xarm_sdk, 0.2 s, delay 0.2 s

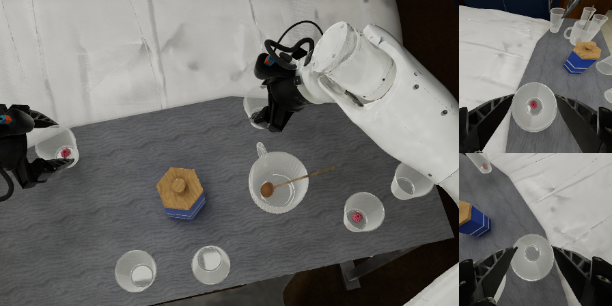R 454 -207 104, 26 43 -87, 86 -50 1, 68. L 456 155 100, 17 -62 -77, -97 -26 -1, 69. Camera 73 -65 981, 33 -7 -94, -21 -98 0
right.set_servo_cartesian([453.9, -206.9, 103.8, 179.3, -30.0, 60.1])
right.set_gripper_position(714)
left.set_servo_cartesian([455.7, 154.8, 99.8, -179.4, -39.8, -75.5])
left.set_gripper_position(717)

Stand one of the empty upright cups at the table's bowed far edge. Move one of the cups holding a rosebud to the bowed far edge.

right.set_servo_cartesian([461.4, -175.0, 62.0, 179.7, -30.1, 60.3])
right.set_gripper_position(648)
left.set_servo_cartesian([464.0, 159.6, 59.6, -180.0, -39.7, -75.1])
left.set_gripper_position(645)
